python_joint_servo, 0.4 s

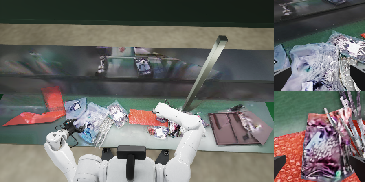R joints -5 -58 -37 -74 153 11 -43, 516 -210 65, 30 -9 -95, -30 -95 0, 89. L joints 104 -73 -141 -113 15 36 -81, 360 418 241, 76 -29 -58, -37 -93 -2, 90. Camera -86 -34 1387, 54 3 -84, 4 -100 -1
right.servo_j([-0.094, -1.009, -0.652, -1.286, 2.675, 0.195, -0.743])
right.gripper.move(0.089)
left.servo_j([1.808, -1.276, -2.461, -1.979, 0.265, 0.633, -1.421])
left.gripper.move(0.090)

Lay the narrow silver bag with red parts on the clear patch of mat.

right.servo_j([-0.116, -1.026, -0.649, -1.252, 2.676, 0.194, -0.733])
right.gripper.move(0.059)
